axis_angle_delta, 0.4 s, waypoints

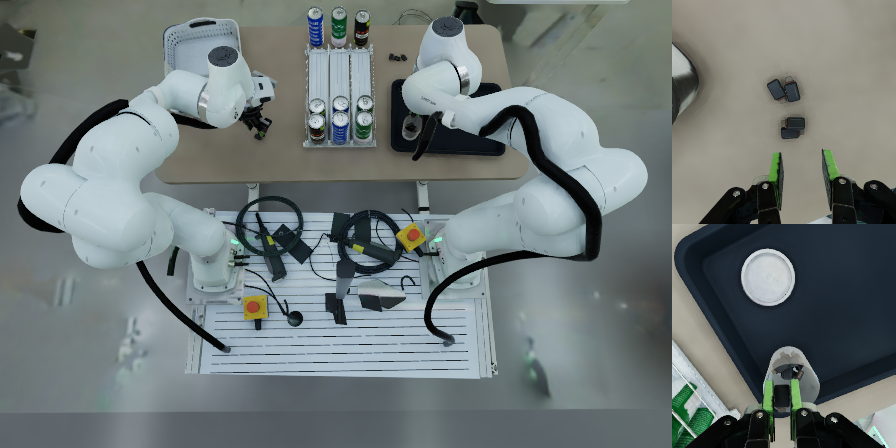R 381 -251 113, -1 0 -100, -47 -88 0, 14. L 347 255 70, 0 -1 -100, -49 -87 1, 40. Camera -242 6 1151, 24 0 -97, -1 -100 0

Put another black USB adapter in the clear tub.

right position: -1.6 -0.1 -0.1; rotation: 0.06 -0.96 -0.29 0.4; gripper: 0.0
left position: 0.0 0.4 -0.4; rotation: 0.97 -0.22 -0.07 0.1; gripper: 3.9
